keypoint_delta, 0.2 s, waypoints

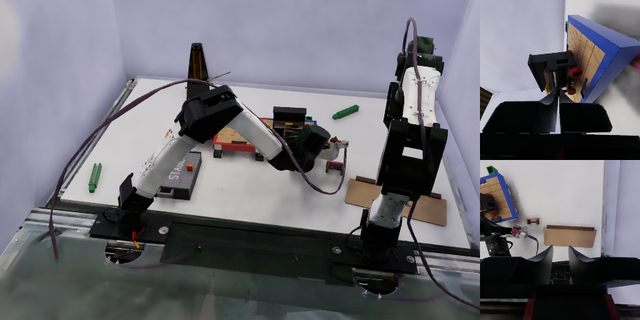R 404 638 913, 16 82 55, 96 1 -29, 33. L 150 760 1063, 10 18 98, -2 98 -18, 0. Camera 863, 0 63 77, 100 0 0

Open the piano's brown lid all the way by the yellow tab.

R500500500496500501504500499 L506498513500500499500500499
